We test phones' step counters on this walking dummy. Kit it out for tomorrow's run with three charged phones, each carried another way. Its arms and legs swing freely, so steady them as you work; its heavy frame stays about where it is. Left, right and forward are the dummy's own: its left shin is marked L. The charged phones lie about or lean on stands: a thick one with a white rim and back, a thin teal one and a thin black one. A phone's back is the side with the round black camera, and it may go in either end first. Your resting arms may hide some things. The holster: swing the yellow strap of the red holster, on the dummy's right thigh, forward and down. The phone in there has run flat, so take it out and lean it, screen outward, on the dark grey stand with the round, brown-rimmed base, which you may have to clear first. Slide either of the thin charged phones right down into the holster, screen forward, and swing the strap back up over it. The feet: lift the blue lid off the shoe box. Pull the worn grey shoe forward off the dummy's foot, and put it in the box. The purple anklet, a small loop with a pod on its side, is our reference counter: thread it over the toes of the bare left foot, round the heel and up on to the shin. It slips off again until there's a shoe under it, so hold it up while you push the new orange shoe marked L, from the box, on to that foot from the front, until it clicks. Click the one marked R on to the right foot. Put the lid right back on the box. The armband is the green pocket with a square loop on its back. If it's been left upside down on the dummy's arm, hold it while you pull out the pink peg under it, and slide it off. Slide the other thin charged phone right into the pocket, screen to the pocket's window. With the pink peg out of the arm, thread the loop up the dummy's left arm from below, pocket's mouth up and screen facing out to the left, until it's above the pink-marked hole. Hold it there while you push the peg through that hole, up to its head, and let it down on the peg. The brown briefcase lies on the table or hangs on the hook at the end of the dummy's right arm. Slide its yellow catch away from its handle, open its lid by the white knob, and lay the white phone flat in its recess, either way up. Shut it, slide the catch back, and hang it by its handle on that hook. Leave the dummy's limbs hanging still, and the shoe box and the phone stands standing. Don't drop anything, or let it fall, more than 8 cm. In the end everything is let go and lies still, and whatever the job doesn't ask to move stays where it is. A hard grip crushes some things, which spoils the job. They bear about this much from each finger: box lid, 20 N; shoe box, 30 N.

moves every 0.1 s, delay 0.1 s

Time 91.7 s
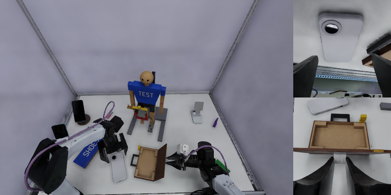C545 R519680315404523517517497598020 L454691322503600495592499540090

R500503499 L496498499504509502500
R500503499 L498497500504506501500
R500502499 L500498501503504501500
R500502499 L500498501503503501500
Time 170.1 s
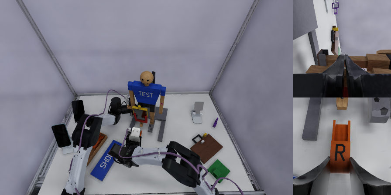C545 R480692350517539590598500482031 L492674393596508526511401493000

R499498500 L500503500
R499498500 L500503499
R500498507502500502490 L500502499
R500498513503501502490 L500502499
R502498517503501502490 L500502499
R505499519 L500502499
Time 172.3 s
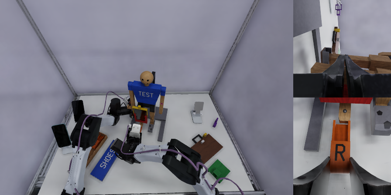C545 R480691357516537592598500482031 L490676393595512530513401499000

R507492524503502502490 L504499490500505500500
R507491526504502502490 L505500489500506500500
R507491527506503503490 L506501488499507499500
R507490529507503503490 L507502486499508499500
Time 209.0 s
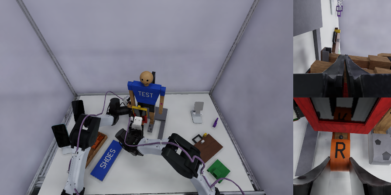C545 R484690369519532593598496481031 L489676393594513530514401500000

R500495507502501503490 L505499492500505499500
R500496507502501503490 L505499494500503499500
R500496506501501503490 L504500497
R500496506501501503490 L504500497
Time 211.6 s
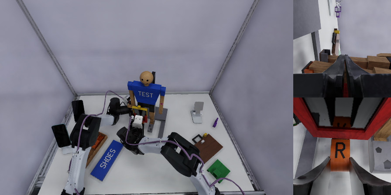C545 R484690373520529594598497480031 L490675394594511531513401497000

R511486517510506503490 L500506476489506502500
R510485515510506503490 L500507474488508502500
R509485513509506503490 L501507473488508502500
R509485512509506503490 L501508472488509502500
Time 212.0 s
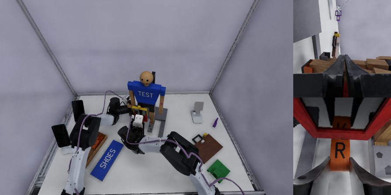C545 R485690375520528594598497480031 L490675395593512534513401497000

R509485511509506504490 L501508472488509502500
R507487508507504503490 L501507474490509501500
R505489506506503503490 L502507476492509501500
R504490504504503503490 L502506477493509501500
R502492502503502503490 L503505479494509500500
R501494501502501503490 L503505481496509500500
R499495499500500502490 L504504483497509500500
R499495498 L504504483497509500500
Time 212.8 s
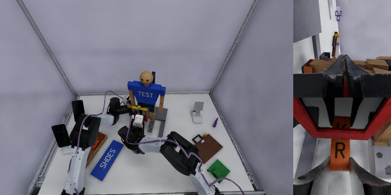C545 R485690375520527594598497480031 L490675395593512534513401498000

R499495498 L504504483497509500500
R499495498 L504504483497509500500
R499495498 L504504483497509500500
R499495498 L504504483497509500500
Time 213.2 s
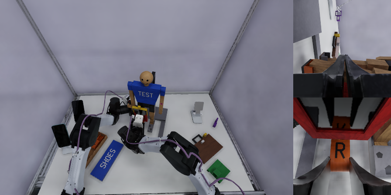C545 R485690375521528594598498479031 L490675395593512534513401498000

R499496498 L504504483497509500500
R499496498 L504504483497509500500
R500496499 L504504483497509500500
R500496499 L504504483497509500500
R500496499 L504504483497509500500
R499496498 L504504483497509500500
R500496499 L504504483497509500500
R500496499 L504504483497509500500
R499496499 L504504483497509500500
R500497499 L504504483497509500500
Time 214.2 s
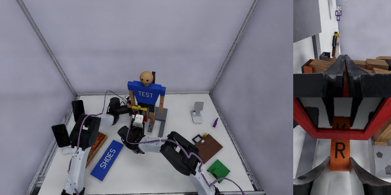C545 R485690375520528594598498479031 L490675395593512534513401497000

R500497499 L504504484497509500500
R500497499 L504504484497509500500
R500497499 L504504484497509500500
R500497500 L504504484497509500500
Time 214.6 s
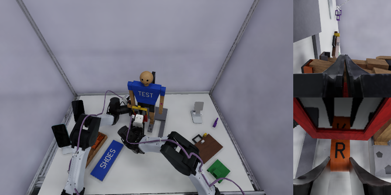C545 R485690375520529594598498479031 L490675395593511534513401497000

R500497500 L504504484497508500500
R500497500 L504504484497508500500
R500497500 L504504484497508500500
R500497500 L504504484497508500500
R500497500 L504504484497508500500
R500497500 L504504484497508500500
R500497500 L504504485497508500500
R500498501 L504504485497508500500
R501498501505501500490 L507505484500511499500
R501498502508502500490 L511506484504515498500
R502499502511503499490 L511506484504514498500
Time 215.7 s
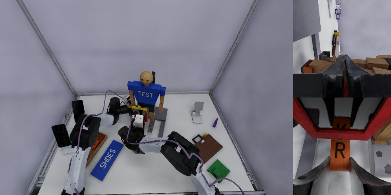C545 R485690374519528594598499480031 L490675395594511532512401496000

R502499502513504499490 L509507484502512498500
R502498503512505499490 L508509481498509500500
R503498505510506500490 L507511479496509501500
R503498508508507501490 L507513477493509502500
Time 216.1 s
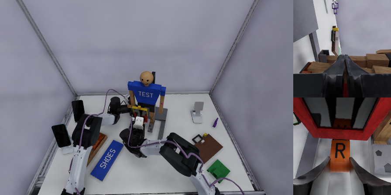C545 R485690374517522596598499482031 L491674394596507526510401491000

R504497509508507502490 L507515474491509502500
R504498510508507502490 L507515473490509502500
R504498510508507502490 L506516472489509503500
R504497510507507502490 L506516471488509503500
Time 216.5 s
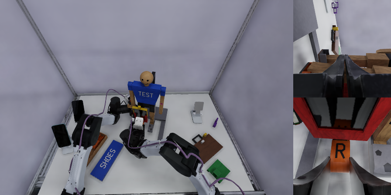C545 R485689373517521596598499483031 L491674394596507525510401491000

R504497510506508502490 L505516470487509503500
R504497510506508503490 L505516470487509503500
R505497510506508503490 L506516470487509503500
R505497511505507503490 L506516470488509503500
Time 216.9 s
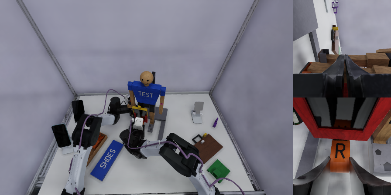C545 R485689373517521596598498483031 L491674393596508525510401492000

R505497512505507503490 L506516471488509503500
R504497511503507503490 L504514475489507503500
R503497510501506503490 L504512478489505503500
R502497509500506503490 L503511481490504503500
R502497509500505503490 L503511481490503503500
R501498509498505503490 L502509484491502503500
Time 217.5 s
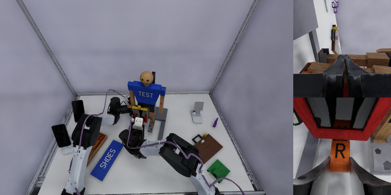C545 R485689373518522596598498481031 L491675393596508525510401492000

R501498508497504503490 L502508487492501503500
R500498508496503503490 L501506490493500503500
R500498508496502503490 L501505493493499502500
R500499508497502502490 L501505493493499502500
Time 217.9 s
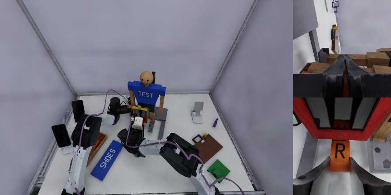C545 R485689372520524595598498480031 L491675393596508525510401492000

R500499508497501502490 L501505493493499502500
R500499508498501502490 L501505493494499503500
R500499508 L501505493494499503500
R500499509 L501505494494499502500
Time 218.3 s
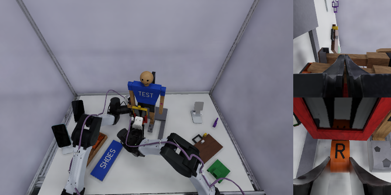C545 R485689372520525595598498480031 L490675393596508525510401493000

R500499509 L501504494495499502500
R500499509 L501504494495499502500
R500499509 L501504494495499502500
R500499509 L501504494495499502500
R500499509 L501504494495499502500
R500499509 L501504494495500502500
R500499509 L501504494495500502500
R500499509 L501504494496500502500
R500503506500501501490 L501504494495500502500
R501508503502500499490 L501504494495500502500
R501512503 L501504494495500502500
R501516504504500499490 L501504494495500502500
R501518505503497499490 L501504494495500502500
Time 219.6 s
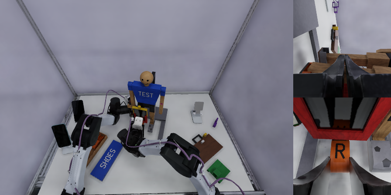C545 R485689372520524595598498480031 L490675393596509526510401494000

R502520505502495498490 L501504494495500502500
R501519505501501499490 L501504493495500502500
R500518505499508500490 L501504493495500502500
R500519505497503496490 L501504494496500502500
